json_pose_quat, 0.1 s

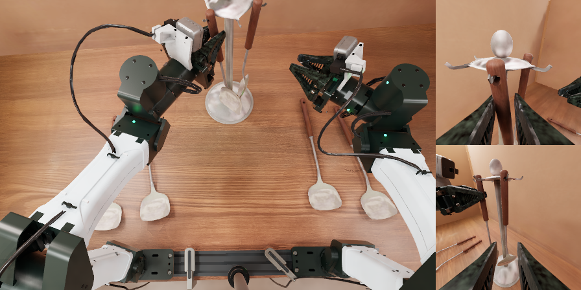R 383 -140 307, 64 77 -1, 77 -64 -6, 29. L 424 25 354, 75 -66 8, -66 -75 0, 26. Camera 50 10 786, 33 3 -94, -2 -100 -4
{"right": {"position": [0.383, -0.140, 0.307], "rotation": [0.316, -0.654, -0.282, -0.626], "gripper": 0.029}, "left": {"position": [0.424, 0.025, 0.354], "rotation": [0.260, 0.634, -0.238, 0.688], "gripper": 0.026}}

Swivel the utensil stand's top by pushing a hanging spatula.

{"right": {"position": [0.370, -0.160, 0.286], "rotation": [0.296, -0.690, -0.280, -0.598], "gripper": 0.030}, "left": {"position": [0.418, 0.028, 0.348], "rotation": [0.191, 0.656, -0.186, 0.706], "gripper": 0.025}}
